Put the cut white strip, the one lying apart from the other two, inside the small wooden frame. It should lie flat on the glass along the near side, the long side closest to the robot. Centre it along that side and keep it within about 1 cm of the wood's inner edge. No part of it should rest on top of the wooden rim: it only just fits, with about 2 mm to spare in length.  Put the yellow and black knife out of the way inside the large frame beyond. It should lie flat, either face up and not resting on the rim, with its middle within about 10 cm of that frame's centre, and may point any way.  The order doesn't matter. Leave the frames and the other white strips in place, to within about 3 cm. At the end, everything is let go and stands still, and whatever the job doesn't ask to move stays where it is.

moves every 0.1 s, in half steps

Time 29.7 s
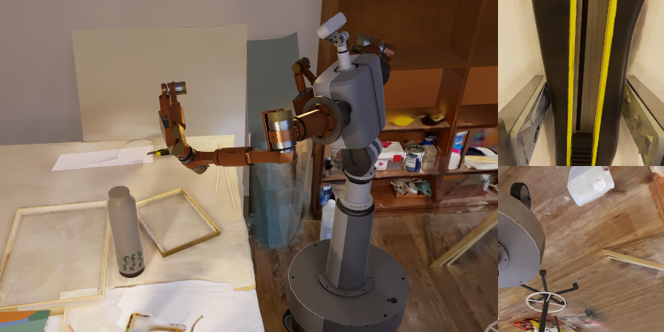C535 R575839839527595486550499587084e619818825 L415811730501600500530500405033e441763654 E500542

L500502500500500500493
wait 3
L501480502
L501458502
L490436483500498500490
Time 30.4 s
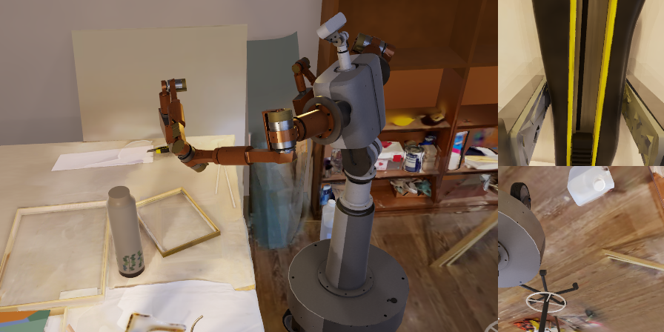C535 R575839839527595485550499587084e619818825 L415806730501600499530499405033e440762654 E500542

L480418465500494500490
L458448427500486500490
L443484399501480502490
L439500385500478500490
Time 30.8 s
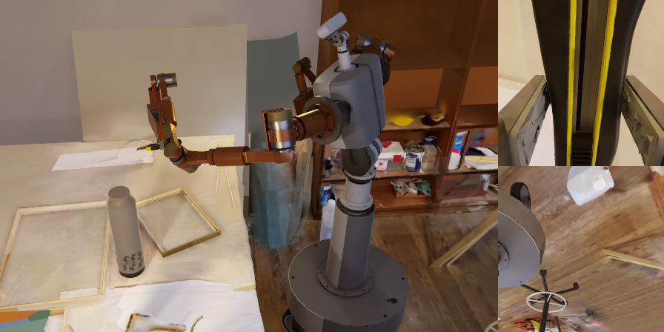C535 R576839840527595485550499586084e620818825 L406797715500600500540500408033e434759644 E500542

L438504383500478500490
L438504383500478500490e490518416
L438502383500478500490e493514421
L441502384497478499490
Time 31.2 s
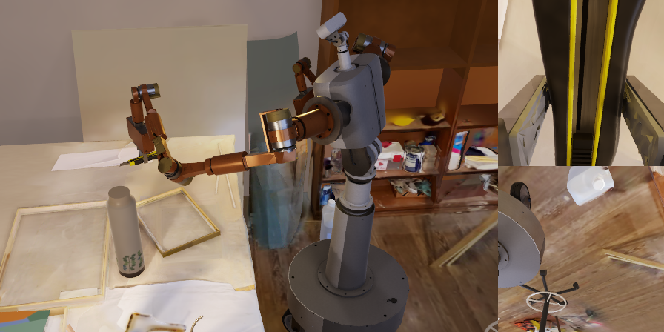C535 R576839840527595485550499586084e620818825 L393797690500600500555500416032e431761626 E500542

L441502384497478499490
L440502387500478500490
L439502385500478500490
L439500385500480500490
